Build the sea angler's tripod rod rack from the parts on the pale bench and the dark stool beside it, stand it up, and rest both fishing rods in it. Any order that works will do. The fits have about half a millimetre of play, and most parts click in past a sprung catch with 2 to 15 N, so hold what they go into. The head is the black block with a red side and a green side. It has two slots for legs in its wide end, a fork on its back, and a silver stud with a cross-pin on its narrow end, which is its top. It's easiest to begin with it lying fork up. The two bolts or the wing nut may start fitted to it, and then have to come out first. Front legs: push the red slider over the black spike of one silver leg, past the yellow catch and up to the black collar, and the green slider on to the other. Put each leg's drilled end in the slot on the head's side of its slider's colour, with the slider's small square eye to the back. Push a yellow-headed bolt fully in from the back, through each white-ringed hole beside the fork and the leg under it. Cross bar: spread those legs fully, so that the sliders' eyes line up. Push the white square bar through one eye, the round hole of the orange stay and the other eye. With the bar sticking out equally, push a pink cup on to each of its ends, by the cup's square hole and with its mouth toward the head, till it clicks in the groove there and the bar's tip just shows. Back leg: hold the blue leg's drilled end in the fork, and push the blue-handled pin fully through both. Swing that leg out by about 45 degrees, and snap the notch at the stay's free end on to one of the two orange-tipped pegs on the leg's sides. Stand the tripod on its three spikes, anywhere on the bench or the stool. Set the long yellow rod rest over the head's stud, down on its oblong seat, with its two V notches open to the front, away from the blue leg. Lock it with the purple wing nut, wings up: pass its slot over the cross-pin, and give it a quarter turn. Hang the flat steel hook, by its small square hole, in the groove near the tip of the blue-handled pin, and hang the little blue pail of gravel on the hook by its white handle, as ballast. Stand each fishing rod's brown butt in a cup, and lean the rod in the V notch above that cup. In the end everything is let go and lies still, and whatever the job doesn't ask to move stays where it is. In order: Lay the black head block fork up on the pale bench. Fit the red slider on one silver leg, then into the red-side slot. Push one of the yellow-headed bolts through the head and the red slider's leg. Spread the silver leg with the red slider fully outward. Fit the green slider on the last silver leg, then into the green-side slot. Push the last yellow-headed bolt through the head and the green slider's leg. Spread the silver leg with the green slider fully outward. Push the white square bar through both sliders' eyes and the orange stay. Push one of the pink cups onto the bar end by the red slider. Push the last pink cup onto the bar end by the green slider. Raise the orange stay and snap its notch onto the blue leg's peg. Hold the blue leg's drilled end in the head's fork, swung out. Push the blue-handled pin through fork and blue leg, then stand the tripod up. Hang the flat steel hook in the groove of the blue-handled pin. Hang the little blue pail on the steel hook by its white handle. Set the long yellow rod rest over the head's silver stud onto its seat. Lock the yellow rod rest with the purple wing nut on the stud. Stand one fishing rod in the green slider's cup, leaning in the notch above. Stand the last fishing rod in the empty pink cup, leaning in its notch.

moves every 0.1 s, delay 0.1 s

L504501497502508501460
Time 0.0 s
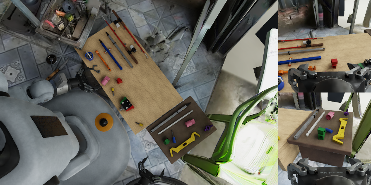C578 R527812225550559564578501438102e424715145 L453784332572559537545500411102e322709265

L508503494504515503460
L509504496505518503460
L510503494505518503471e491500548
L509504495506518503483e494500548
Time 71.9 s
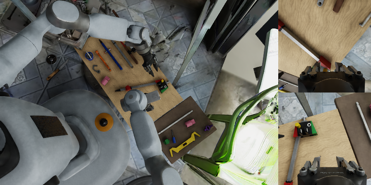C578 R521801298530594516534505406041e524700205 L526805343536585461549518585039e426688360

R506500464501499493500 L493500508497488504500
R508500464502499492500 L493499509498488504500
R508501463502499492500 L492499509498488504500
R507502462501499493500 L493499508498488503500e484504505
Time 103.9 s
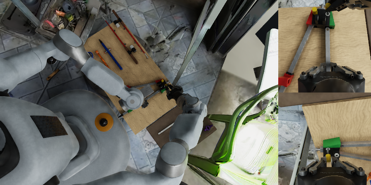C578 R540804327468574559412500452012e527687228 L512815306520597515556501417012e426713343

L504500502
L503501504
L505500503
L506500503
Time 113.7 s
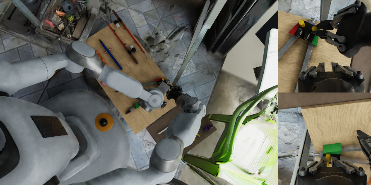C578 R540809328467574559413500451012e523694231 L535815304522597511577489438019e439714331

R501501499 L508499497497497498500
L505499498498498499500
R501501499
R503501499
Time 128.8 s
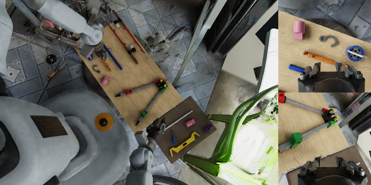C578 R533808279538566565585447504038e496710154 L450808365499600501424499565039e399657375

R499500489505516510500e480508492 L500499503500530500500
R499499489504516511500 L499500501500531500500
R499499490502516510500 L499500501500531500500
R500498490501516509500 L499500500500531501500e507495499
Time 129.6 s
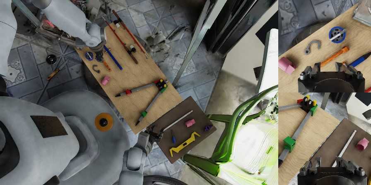C578 R532809269544576548588474460038e484715151 L450808366500600501508499600039e408652373

R500498491499516510500 L499500501500531501500e522488493
R500496493500517510500e494507505 L499500501500531500500
R501497493501517508500e497506505 L498499503500531500500
R501497496502515507500 L497499501500530501500
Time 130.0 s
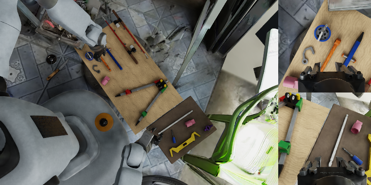C578 R531810264543583535578485440038e479719153 L450808366501600501553499585039e416648370

R502497499502509504500 L498500501500517501500
R502498498502509504500 L497500500500516501500
R500499495503513505500e505499502 L498500501500524501500
R500498497502511504500e512495501 L499499500500519501500
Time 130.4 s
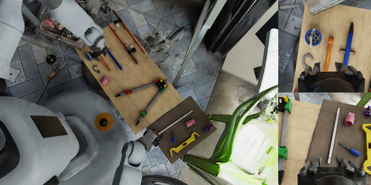C578 R530810262542585531567493426038e477721154 L450808366500600501577499564039e421646368

R502497497501509504500 L498500501500507500500
R503496497503512505500 L497500501
R503497498503511503500
R501499500502505501500e507498501
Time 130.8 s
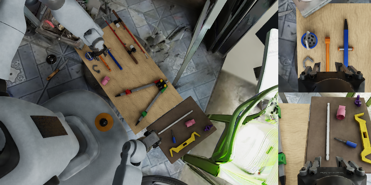C578 R530810259542587526556498417038e478721154 L450808366500600501581499559039e423645367

R500499502e511495500
R504497501
R503497503
R503498502
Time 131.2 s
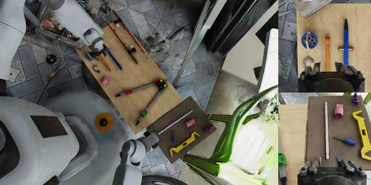C578 R530810259542587527555499416038e479721154 L450808366500600501581499559039e423645367

R503498502
R503498502
R502498502
R502498502
R502499501
R502499501
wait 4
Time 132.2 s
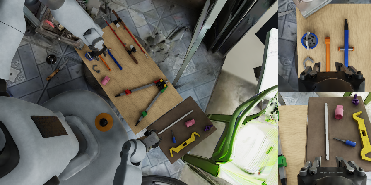C578 R530810260542587527555499417038e480721155 L450808366500600501581499559039e423645367

hold
hold
R503506502499499500483 L501507500500500500487
R506510503499499500483 L501513500500500500487
R506511505500500500488 L501515500500500500490
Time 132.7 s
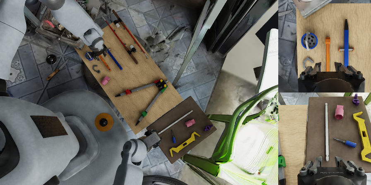C578 R532811260542587526556499417025e481721155 L450810366500600501581500559029e423647367

R504507504e514497505 L501510500
R502506503e516495504 L501507500
R505505501 L502508500
R504507502 L502509500
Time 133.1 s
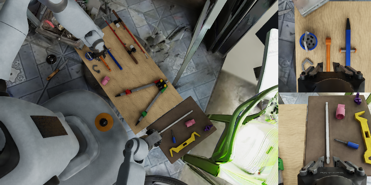C578 R533814261542587527556499417022e484720157 L449813366500600501581500559026e424650367

R503507502 L501508500
R502507503e508499505 L501508499
R501504503e510497504 L502506499
R501501501 L502503499
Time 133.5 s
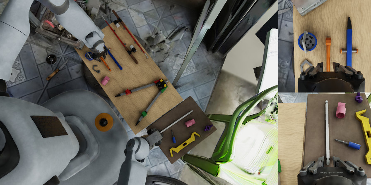C578 R534817262541587527556499417022e486720159 L449816366500600501581500559026e425652367

L502501500
hold
hold
R501501500500500500477 L500501499500500500474
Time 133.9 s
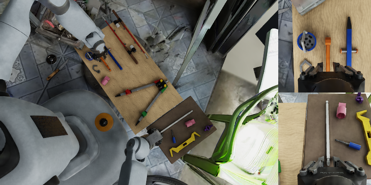C578 R534817262541587527556499417022e487720159 L450816366500600501581499559026e425653367

R501501500500500500477 L500502499500500500474
R500501500500500500487 L500501499500500500484
R500500501500500500493 L500501500500501500491
R500500501500500500493 L500501500500501500491
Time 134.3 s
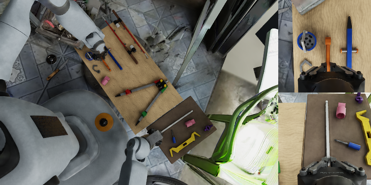C578 R535817262542587526556499417007e488719158 L450816366500600501581500559010e425652367

R499500501500500500493 L500501499500500500491
R499500501
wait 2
R499487501500498501493 L501488498
R500474500 L502474497500499500491
R505475498500492499493 L513475490500492497491
R506484497499486499493 L522484482501487495491
R507493490499484500493e525467485 L526491474501485494491
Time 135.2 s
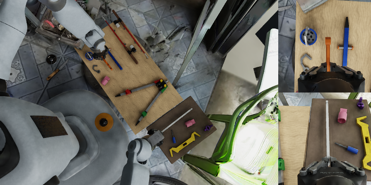C578 R534810261537588530565498424007e491713155 L454809363503600502574496567010e423647368

R508495491502484500493e525464484 L528493473501485494491
R508497491501489499493 L517496480500490496491
R506498490501490500493 L516497479499490497491
R505498491503486501493 L521497478500486497491
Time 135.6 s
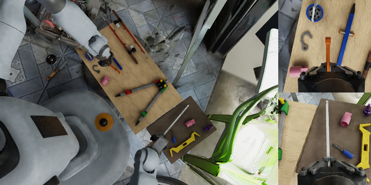C578 R535808260530587540579502438007e498703150 L463806355509599505559491580010e422649368

R510499487502490500493 L518498479500491497491
R510500487500490500493e511478494 L517498478501491497491
R506499490501486501493e512478496 L519499475502486498491
R509498489500489500493 L518499475501490498491
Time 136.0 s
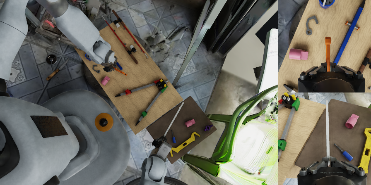C578 R537808256520586547589504454007e502695147 L471805347512599510543486589010e424653368

R510499487499490501493 L518499475501491498491
R507499489498486503493 L519499475502486498491e521510490
R511499488498490502493 L518499475501490498491e522505489
R512498490497491502493 L518498477501491498491
